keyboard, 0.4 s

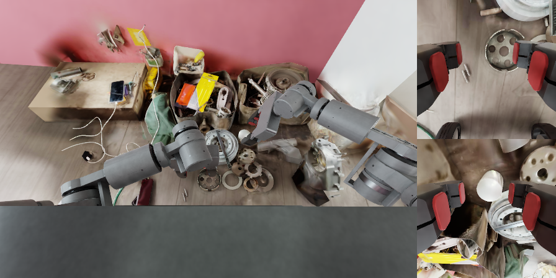R 203 856 547, -18 94 28, -34 21 -92, 98. L -51 851 325, 2 99 13, 100 -2 -1, 106. Base. Camera 948, 0 86 51, 100 0 0

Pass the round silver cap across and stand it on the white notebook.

R> d1 f11 w1 x6
